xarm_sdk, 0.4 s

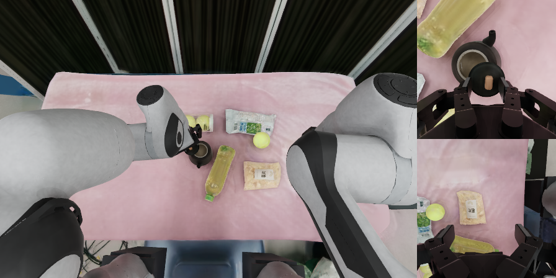R 320 -255 298, -5 1 -100, -100 1 5, 85. L 445 68 91, -1 -22 -97, -48 86 -19, 40. Camera 152 -12 873, 38 2 -93, 5 -100 0
right.set_servo_cartesian([320.4, -255.0, 297.7, 177.1, 0.3, -90.5])
right.set_gripper_position(850)
left.set_servo_cartesian([444.6, 68.2, 91.4, -168.9, -6.7, -152.2])
left.set_gripper_position(401)

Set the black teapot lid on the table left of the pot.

left.set_servo_cartesian([440.7, 71.6, 91.6, -169.2, -6.5, -152.2])
left.set_gripper_position(307)
